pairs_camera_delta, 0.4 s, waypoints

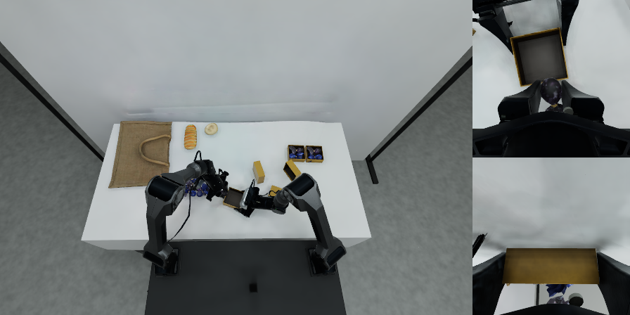R 20 206 1170, -72 6 69, -36 82 -44, 85. L -60 163 1124, 30 56 77, -52 77 -36, 27. Camera 1141, 0 -48 -88

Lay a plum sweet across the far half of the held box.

R: position x=+0 y=+0 z=+0 grip=-2 | L: position x=+51 y=+6 z=+19 rotation rx=-0.2 ry=+1.3 rz=-0.7 grip=-6
